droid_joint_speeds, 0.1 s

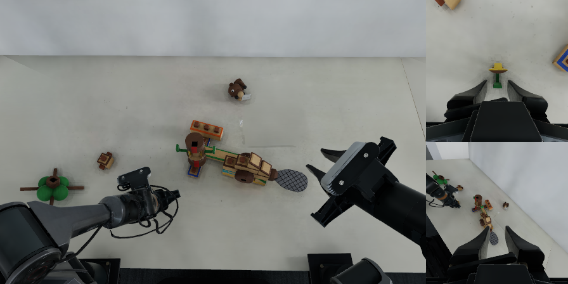R joints 28 44 -62 5 62 -25, 186 -180 365, 66 41 -63, 68 -68 27, 29. L joints -46 93 -27 33 25 -95, 192 176 22, 24 9 -97, 35 -94 0, 39. Camera 2 2 849, 42 1 -91, 1 -100 0

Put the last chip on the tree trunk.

[0.00, 0.00, 0.00, 0.00, 0.00, 0.00, 0.71, 0.00, 0.01, 0.00, 0.00, 0.00, -0.01, 1.00]
